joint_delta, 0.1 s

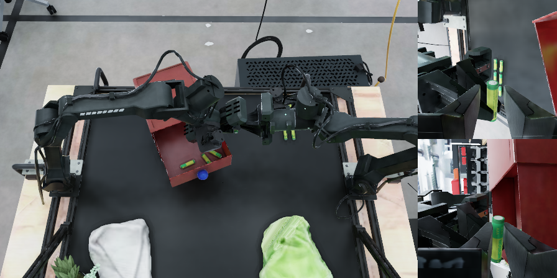R joints -25 73 35 29 -25 86, 104 -74 251, 1 99 -14, -1 -14 -99, 9. L joints 11 109 105 -41 3 98, 84 -60 259, 7 -70 -71, 1 71 -70, 21. Camera -309 -5 1037, 42 1 -91, 1 -100 -1

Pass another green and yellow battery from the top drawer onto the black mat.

R495488498477497493491 L499492499489495495501
